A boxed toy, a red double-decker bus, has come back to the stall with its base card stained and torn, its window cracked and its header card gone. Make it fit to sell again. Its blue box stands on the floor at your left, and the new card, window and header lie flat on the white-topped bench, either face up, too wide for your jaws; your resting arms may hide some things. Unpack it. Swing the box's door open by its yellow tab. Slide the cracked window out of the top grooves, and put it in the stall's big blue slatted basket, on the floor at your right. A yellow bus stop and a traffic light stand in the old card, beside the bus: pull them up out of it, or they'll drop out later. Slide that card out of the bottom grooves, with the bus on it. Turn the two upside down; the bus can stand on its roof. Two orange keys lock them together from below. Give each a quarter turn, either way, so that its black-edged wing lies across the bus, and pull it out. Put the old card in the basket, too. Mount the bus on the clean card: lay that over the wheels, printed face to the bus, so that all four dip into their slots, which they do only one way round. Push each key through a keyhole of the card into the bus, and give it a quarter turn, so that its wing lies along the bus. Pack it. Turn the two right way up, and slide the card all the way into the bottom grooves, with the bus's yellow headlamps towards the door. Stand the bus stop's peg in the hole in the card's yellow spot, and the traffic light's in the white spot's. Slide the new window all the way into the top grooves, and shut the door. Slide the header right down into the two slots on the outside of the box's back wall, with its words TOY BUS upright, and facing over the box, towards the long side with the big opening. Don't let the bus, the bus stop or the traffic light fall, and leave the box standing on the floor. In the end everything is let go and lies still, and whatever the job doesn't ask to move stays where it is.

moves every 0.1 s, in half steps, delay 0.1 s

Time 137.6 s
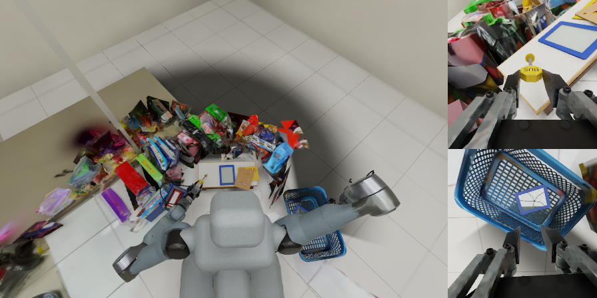C562 R648819318500600499433500574030e614663295 L460858377539539583581529449030e392784245

L538532505511490465500
L536536503511492465500
L538536503511492465500
L538540503509492465500
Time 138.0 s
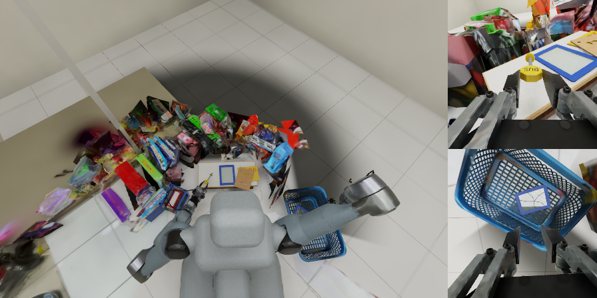C562 R648819318500600499433500574030e614663295 L469862378542520589589511456030e404795244

Re494500513 L526546503505496476500
Re492498515 L510552503501498490500
L501542504501498496500e539526509
L506530503501498496500e536520501
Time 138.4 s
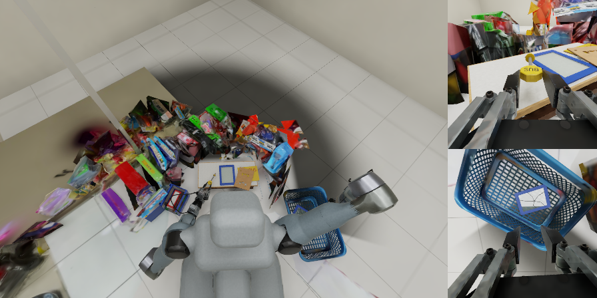C562 R648819318500600499433500574030e613663297 L473870378542512590590501457030e413802246

L497524504
L494522503
L496518501
L500516502
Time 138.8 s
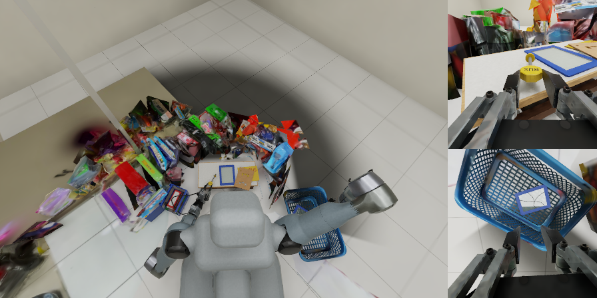C562 R648819318500600499433500574030e613663297 L473874379541512590591500458030e418805247

L502516502
Re494500513 L502516500e525512497
Re492500513 L502516498e527510496
L496510499
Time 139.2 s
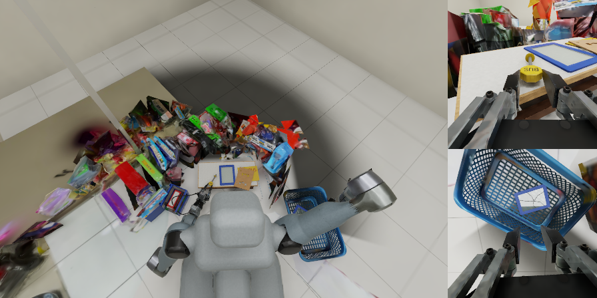C562 R648819318500600499433500574030e613663298 L474876379542511590591500458030e420806248

L494508497
L496506497
L498506498
L498506498
L498506498
L498506498
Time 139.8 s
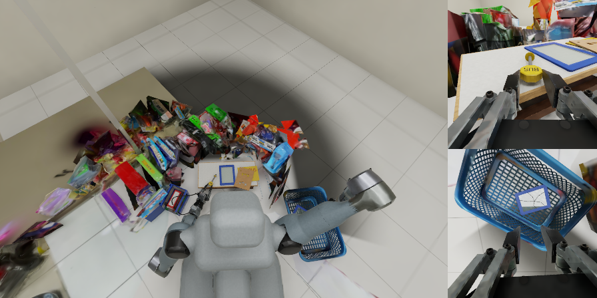C562 R648819318500600499433500574030e612663299 L473876379542511590591500458030e421806248

L498504500
hold
hold
hold
L498502500500500500514
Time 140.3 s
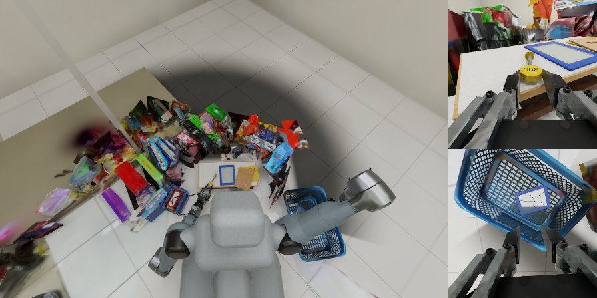C562 R648819318500600499433500574030e612663299 L473877379542512590591500458030e421807248

L498502500500500500513
L500498500500500500510
L502494502
L502494502
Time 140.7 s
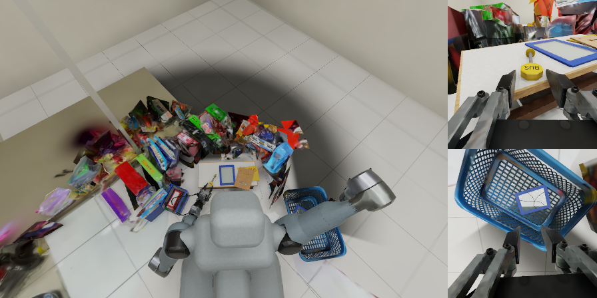C562 R648819318500600499433500574030e612663299 L473878379541513590591500458042e421806247

L502494502
L502494502
L489486474
L477480448
L476488452
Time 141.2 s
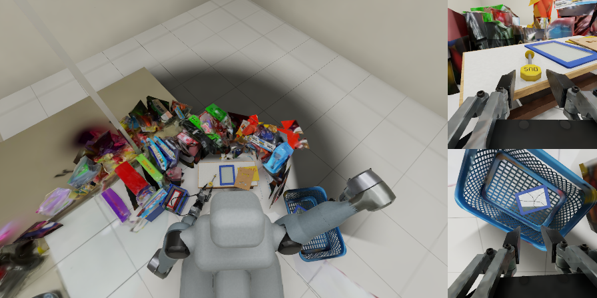C562 R648819318500600499433500574030e612663299 L470876374541512590591500458042e419804244

L484446468500500502500
L483402476501500504500e463450432
L474416480498506518495e455446442
L464454483492508529495
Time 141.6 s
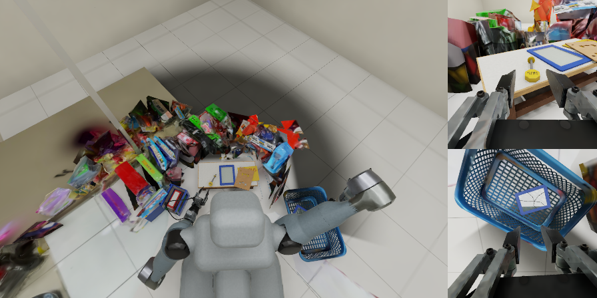C562 R648819318500600499433500574030e612663299 L466866368542518589590505457041e411796235

L455470488491506533490
L461476487491508533492
L461480487491510533494
L459480488489510535500
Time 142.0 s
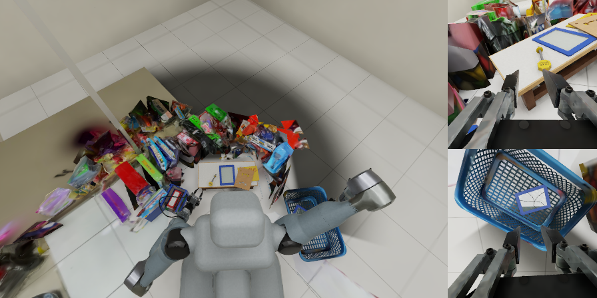C562 R648819318500600499433500574030e612663299 L455863365539536585584524451031e400785231

L461482487490510533500
L463480487490512531500
L461488487488514533500
L461488487490516533500
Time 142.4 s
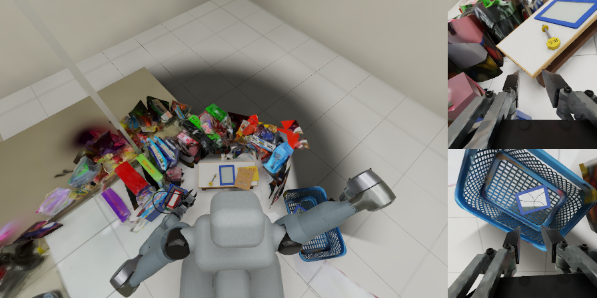C562 R648819318500600499433500574030e612663299 L446862362534553578572539442031e390774233

L463488487488516531500
L462492485486518528500
L461490489488520529500
L459496486486518530500
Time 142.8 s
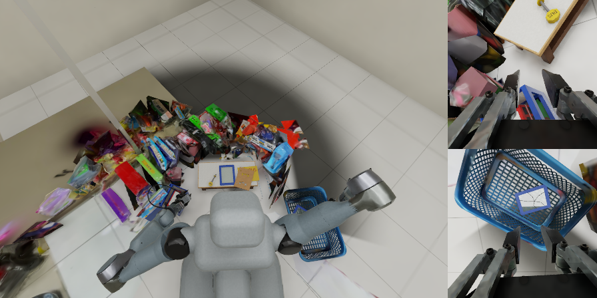C562 R648819318500600499433500574030e612663299 L436861359529568568554547430031e380762239

L462498485484520528500
L463498487484522526500
L457500488484522526500
L459500486484522526500
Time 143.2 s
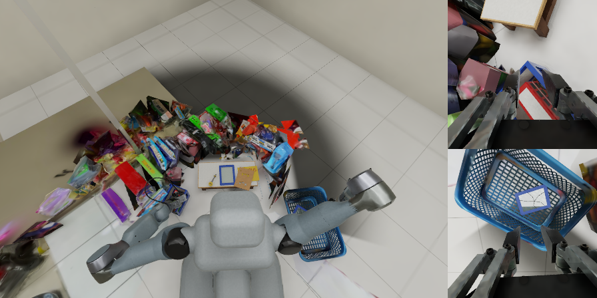C562 R648819318500600499433500574030e612663299 L427862355522581555533547418031e373751248

L459500488484524526500
L461502487483524524500
L457506486481524522500
L454510486481524522500
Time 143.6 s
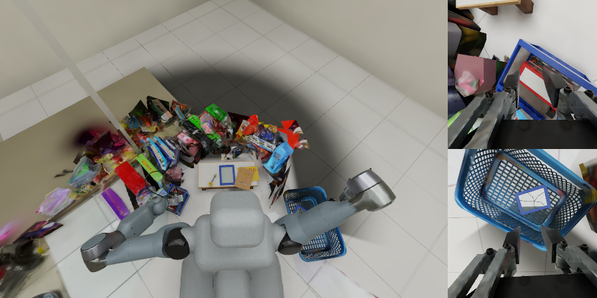C562 R648819318500600499433500574030e612663299 L418863352515590540510539409031e369743257

L453510488481524522500
L455510486481524520500
L455510490481524518500
L455512488479526517500
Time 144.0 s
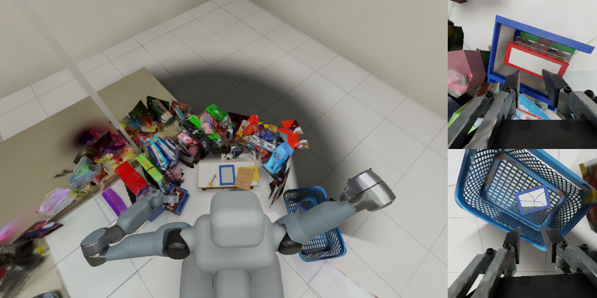C562 R648819318500600499433500574030e612663299 L408866349506597525488525404031e369745261

L461512491480524513500
L467510493482518512500
L473508494487514510500
L488504498494508503500
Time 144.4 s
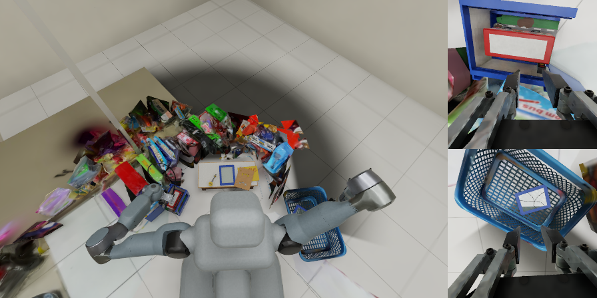C562 R648819318500600499433500574030e612663299 L401868346499599512472511405031e370751263

L490506497494506503500
L487506492491508505500
L489506494493510505500
L487506494493508505500
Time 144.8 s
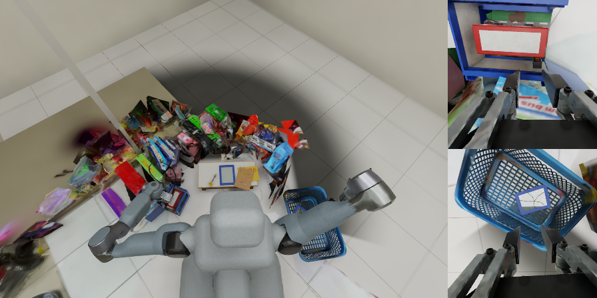C562 R648819318500600499433500574030e612663299 L398869346496600507466506406031e371754264

L491506493492508503500
L489506494494508503500
L490504497496506503500
L497502496
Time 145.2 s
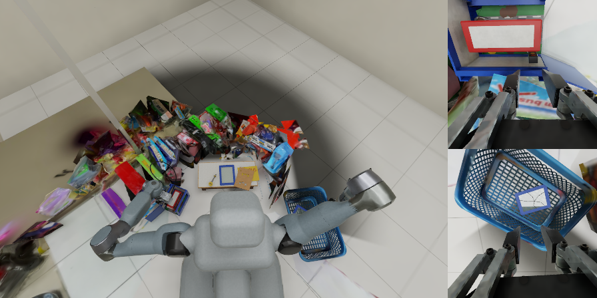C562 R648819318500600499433500574030e612663299 L395870345494600503462501408031e372756265

hold
L503502496
L503502496
L503502496
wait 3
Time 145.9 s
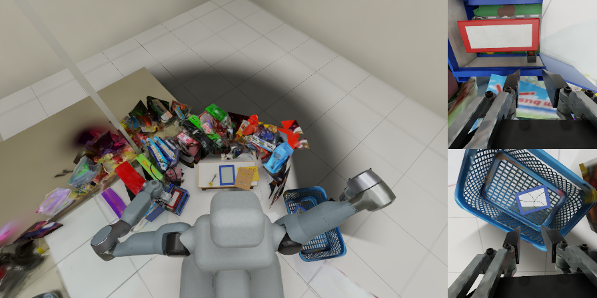C562 R648819318500600499433500574030e612663299 L395870345494600503461500408031e372757266

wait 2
L499524496
L497544492
L499536490
L499526494
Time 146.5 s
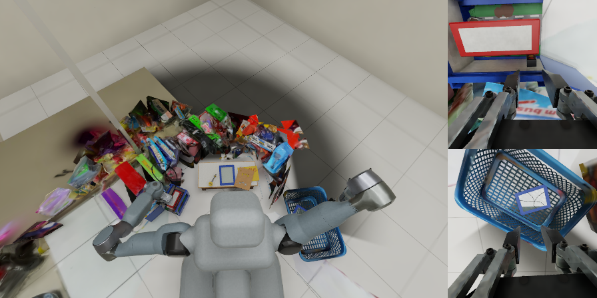C562 R648819318500600499433500574030e612663299 L396875344494600503461500408031e373759265

L498528500
L498520498
L498518498
L498518502
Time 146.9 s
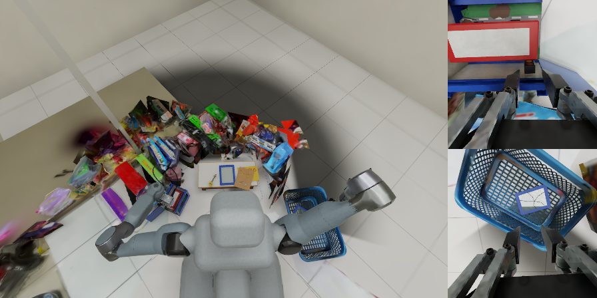C562 R648819318500600499433500574030e612663299 L395880343494600503461500408031e374762265

L500520500
L498512502
L498510500
L498512500
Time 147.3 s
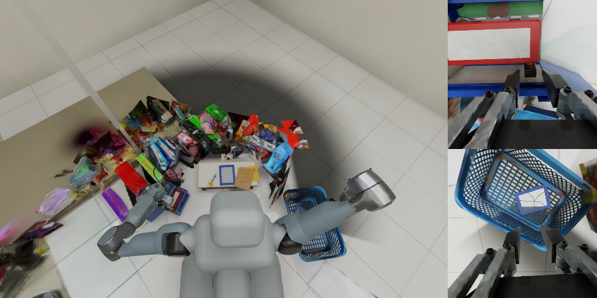C562 R648819318500600499433500574030e612663299 L395882343494600503461500408031e375765266

L500516500
L500516502
L500510502
L498504500
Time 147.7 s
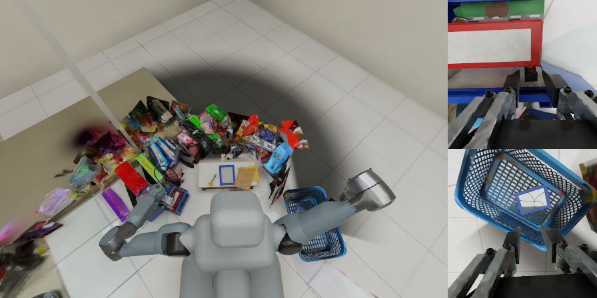C562 R648819318500600499433500574030e612663299 L396885343494600502461500408031e376766266

hold
L498500500500498500495
L498500500500498500495
L498500500500500500490
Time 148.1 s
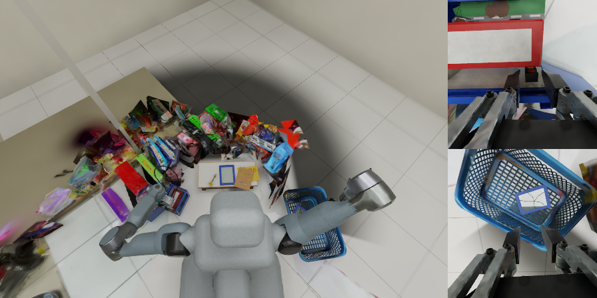C562 R648819318500600499433500574030e612663299 L395885343494600503461500408027e376766266

L498500500500500500490
L498500500500498500490
L498500500500498500490
L498500500500500500491
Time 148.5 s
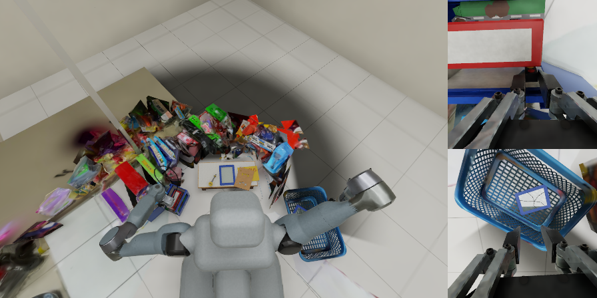C562 R648819318500600499433500574030e612663299 L395885343494600503461500408017e376766266

L500500500500500500492
L500500500500500500495
L498500500500498500505
hold
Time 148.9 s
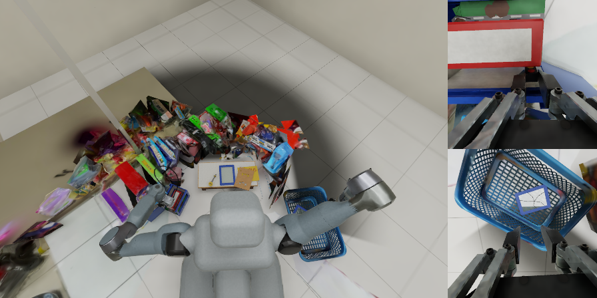C562 R648819318500600499433500574030e612663299 L395885343494600503461500408017e376766266

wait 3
L500480500
L500460500
L502434502
L504420501
